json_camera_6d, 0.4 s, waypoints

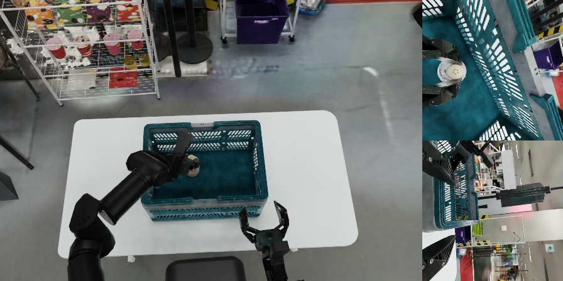R 159 190 1219, -15 -88 46, 99 -9 14, 94. L -77 70 1458, 25 -10 96, 90 39 -20, 27. Camera 1473, -1 -44 -90
{"right": {"position": [0.159, 0.190, 1.219], "rotation": [0.083, -0.472, -0.878, 0.986, -0.090, 0.141], "gripper": 0.094}, "left": {"position": [-0.077, 0.070, 1.458], "rotation": [0.358, -0.916, -0.184, 0.899, 0.391, -0.196], "gripper": 0.027}}

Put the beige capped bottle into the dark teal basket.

{"right": {"position": [0.159, 0.190, 1.219], "rotation": [0.083, -0.472, -0.878, 0.986, -0.090, 0.141], "gripper": 0.094}, "left": {"position": [-0.076, 0.074, 1.465], "rotation": [0.358, -0.916, -0.184, 0.899, 0.391, -0.198], "gripper": 0.000}}
